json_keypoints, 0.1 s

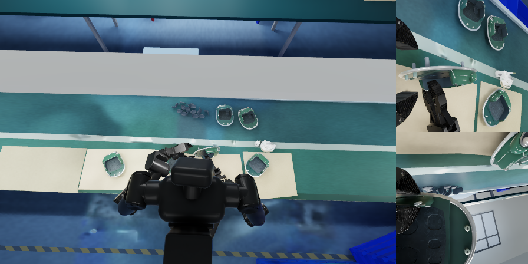R 281 -81 98, 86 50 -7, 16 -15 98, 17. L 283 25 258, 25 -64 -73, -95 -29 -7, 61. Camera -33 -22 1506, 34 1 -94, 3 -100 0
{"right": {"points": [177.2, -141.0, 105.6, 277.8, -78.1, 79.7, 283.7, -83.6, 115.4]}, "left": {"points": [253.3, 101.8, 345.2, 244.5, 13.2, 255.2, 321.7, 36.6, 261.0]}}

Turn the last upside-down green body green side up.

{"right": {"points": [169.7, -148.3, 119.8, 268.6, -88.4, 86.0, 274.5, -90.9, 104.9]}, "left": {"points": [247.9, 113.7, 358.6, 238.6, 24.9, 268.6, 316.4, 48.5, 274.2]}}
